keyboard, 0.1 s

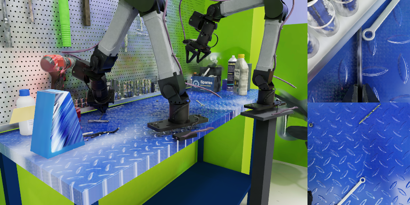R 199 35 1176, -34 89 29, 66 1 75, 90. L -209 226 931, -5 80 60, 100 1 7, 4. Camera 241, 0 21 98, 100 1 0

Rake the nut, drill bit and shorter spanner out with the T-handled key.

R> a22 f12 s6 q3 L> d6 w6 e1 x4
